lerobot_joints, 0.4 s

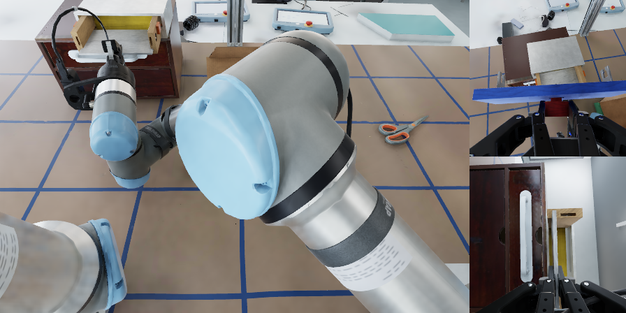R joints 143 -29 71 -224 -130 -91, 561 291 220, 98 22 0, 0 0 100, 6. L joints -68 -71 -94 -78 74 28, 497 352 487, 49 -9 -87, -18 -98 0, 36. Camera -78 32 577, 65 -3 -76, -2 -100 2
{"right_j1.pos": 142.7, "right_j2.pos": -29.0, "right_j3.pos": 71.1, "right_j4.pos": -223.6, "right_j5.pos": -129.5, "right_j6.pos": -90.8, "right_grip.pos": 7, "left_j1.pos": -67.6, "left_j2.pos": -71.0, "left_j3.pos": -94.4, "left_j4.pos": -77.9, "left_j5.pos": 74.1, "left_j6.pos": 28.1, "left_grip.pos": 41}

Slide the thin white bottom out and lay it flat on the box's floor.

{"right_j1.pos": 143.3, "right_j2.pos": -29.5, "right_j3.pos": 71.9, "right_j4.pos": -224.2, "right_j5.pos": -130.1, "right_j6.pos": -90.9, "right_grip.pos": 0, "left_j1.pos": -68.8, "left_j2.pos": -71.3, "left_j3.pos": -94.2, "left_j4.pos": -77.6, "left_j5.pos": 74.6, "left_j6.pos": 27.0, "left_grip.pos": 0}
